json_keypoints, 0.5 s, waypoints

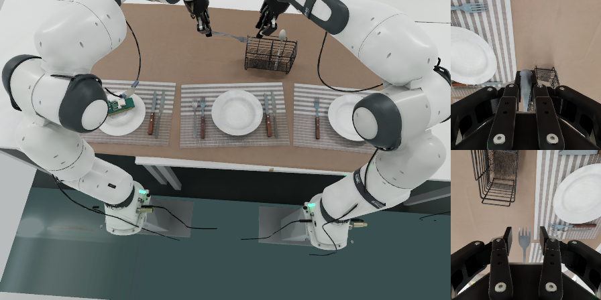R 550 -77 275, -3 34 -94, -100 -8 0, 41. L 539 103 266, 2 -23 -97, 100 7 0, 14. Camera -184 -3 1022, 35 2 -94, 7 -100 1
{"right": {"points": [552.9, -118.0, 387.9, 580.1, -74.7, 275.2, 519.7, -79.7, 275.0]}, "left": {"points": [537.0, 130.8, 382.3, 556.0, 104.1, 265.6, 522.5, 101.6, 265.5]}}

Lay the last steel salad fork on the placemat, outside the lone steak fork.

{"right": {"points": [552.9, -118.0, 387.9, 580.0, -74.8, 275.1, 519.8, -79.8, 275.0]}, "left": {"points": [532.1, 132.7, 380.0, 544.2, 105.0, 263.5, 524.2, 103.4, 263.5]}}
